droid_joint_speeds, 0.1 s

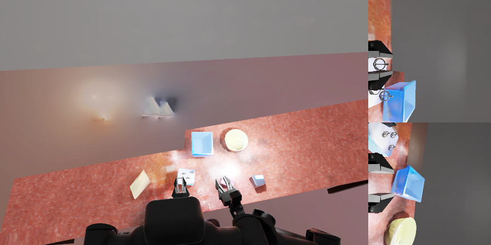R joints 32 -67 39 -119 -30 -28 -37, 271 -224 168, 91 28 -31, 29 -96 0, 33. L joints 2 8 -64 -62 -2 -36 65, 302 -18 88, 100 0 -2, 0 -100 0, 22. Camera 37 -30 1344, 43 -2 -90, -6 -100 0

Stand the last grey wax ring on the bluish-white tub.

[0.00, 0.00, 0.00, 0.00, 0.00, 0.00, 0.00, 0.68, -0.05, -0.07, 0.01, 0.20, 0.00, -0.12, 0.00, 0.83]
